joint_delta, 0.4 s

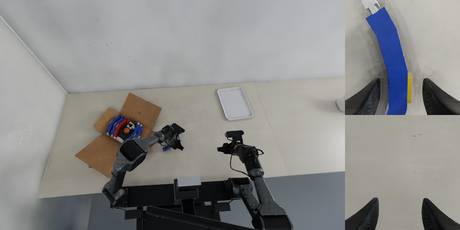R joints -2 50 -27 4 45 -4, 193 -298 157, 44 0 -90, -1 -100 -1, 49. L joints -49 120 -74 2 41 -6, 277 0 25, 9 -9 -99, -68 -73 1, 48. Camera -99 27 1070, 49 -3 -87, -7 -100 0

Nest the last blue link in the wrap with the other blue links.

R500500500500500500501 L505501499502490501452
